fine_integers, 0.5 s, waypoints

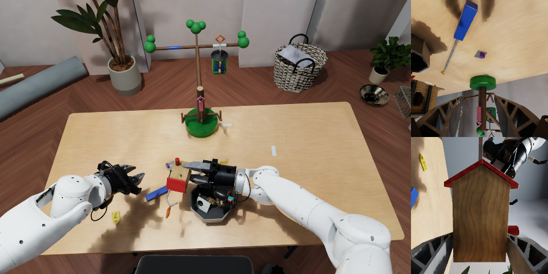R 452 57 148, 16 99 2, 8 -4 100, 50. L 451 196 164, 65 -43 -62, 55 84 -1, 35. Camera 5 -15 974, 57 1 -82, 1 -100 -1
45204,5702,14787,2585,21446,22088,4965,45097,19634,16419,6410,21731,-3252,3452

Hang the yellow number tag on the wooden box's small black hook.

45264,5626,14771,2605,21438,22060,876,41578,24749,11424,1179,26167,-1718,3956
